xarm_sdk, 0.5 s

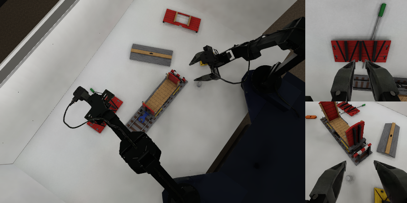R 263 -171 108, 49 58 -65, 76 -65 -1, 69. L 481 208 65, -1 2 -100, 3 -100 -2, 23. Camera 177 251 1280, 13 -17 -98, -80 -60 0
right.set_servo_cartesian([263.3, -170.6, 107.9, -179.1, -49.8, 48.7])
right.set_gripper_position(847)
left.set_servo_cartesian([481.4, 208.4, 64.6, -178.9, 0.6, 1.8])
left.set_gripper_position(280)

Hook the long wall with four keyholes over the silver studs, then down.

right.set_servo_cartesian([263.0, -170.7, 107.7, -179.2, -49.8, 48.8])
right.set_gripper_position(849)
left.set_servo_cartesian([487.9, 207.0, 66.2, -179.5, -0.4, 1.9])
left.set_gripper_position(273)
